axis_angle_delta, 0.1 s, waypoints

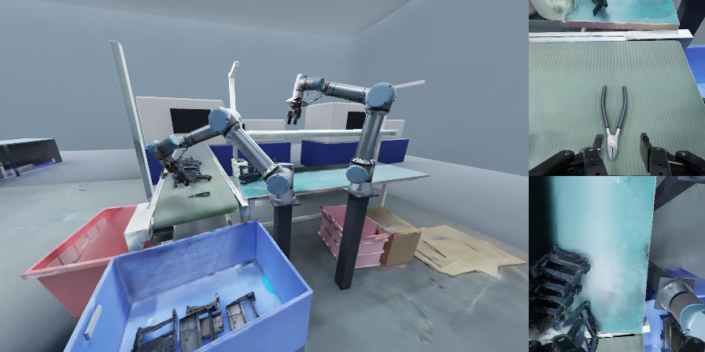R 274 138 460, -2 22 -98, -100 -9 0, 88. L 257 877 79, 6 -49 -87, -99 -11 0, 44. Camera -900 611 473, 93 -22 -30, -23 -97 0

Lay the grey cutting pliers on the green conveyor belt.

right position: 0.0 0.0 0.1; rotation: 0.46 0.25 -0.85 0.1
left position: -0.7 0.3 2.5; rotation: 0.39 0.26 -0.88 0.3; gripper: 4.4
